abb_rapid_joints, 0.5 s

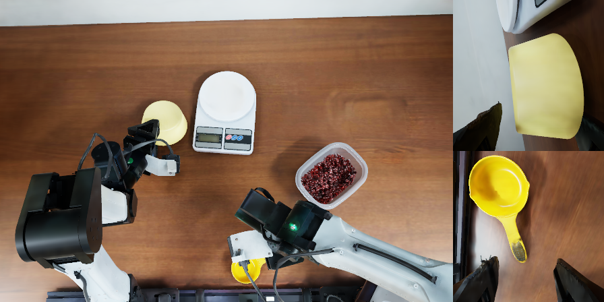R joints 56 79 47 -53 -3 -47, 120 -50 86, 0 11 -99, 97 24 2, 45. L joints 5 109 23 59 23 104, 394 223 53, 85 -30 -42, -40 15 -91, 68. Camera 41 31 905, 34 2 -94, -1 -100 -2
T_ROB_R: MoveAbsJ [56.4,79.1,47.0,-53.0,-2.8,-46.5], vmax, fine, tool0;
T_ROB_R: g_MoveTo 45.3;
T_ROB_L: MoveAbsJ [5.2,109.1,23.4,58.6,23.2,103.9], vmax, fine, tool0;
T_ROB_L: g_MoveTo 67.6;

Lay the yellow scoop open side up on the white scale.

T_ROB_R: MoveAbsJ [51.5,81.1,30.2,-29.0,-15.8,-54.5], vmax, fine, tool0;
T_ROB_R: g_MoveTo 45.6;
T_ROB_L: MoveAbsJ [9.8,96.8,15.6,53.8,28.3,103.2], vmax, fine, tool0;
T_ROB_L: g_MoveTo 73.2;
